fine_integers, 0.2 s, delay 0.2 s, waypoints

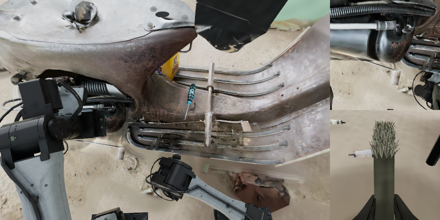R 287 -8 44, 87 -22 -44, -19 -98 10, 18. L 275 278 571, 50 2 -86, 3 -100 0, 98. Camera 37 52 1068, 48 -1 -88, -4 -100 -1
28674,-795,4413,25079,-1624,15480,1793,27460,27793,57093,-30237,-461,-8174,9820

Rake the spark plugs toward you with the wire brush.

22075,1628,6362,26249,-2363,14814,0,27469,27795,57115,-30232,-461,-8190,9820
